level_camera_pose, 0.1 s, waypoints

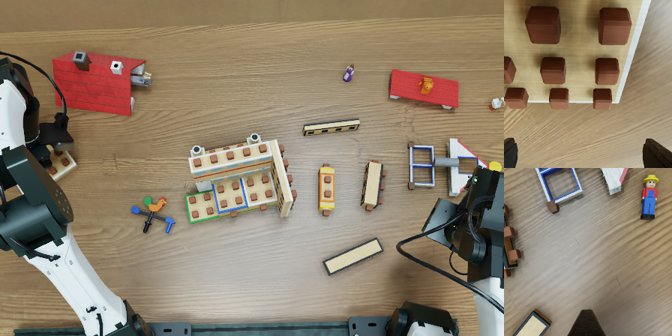R 349 733 163, 20 91 37, 88 0 -47, 0. L -474 832 300, -38 87 -31, 63 0 -78, 66. Camera 906, 0 94 34, 100 0 0
R587683291520591537588500453000 L381708325462587469563500422066

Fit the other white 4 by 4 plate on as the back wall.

R587683291520591537589500453000 L378712323461586468563500422067
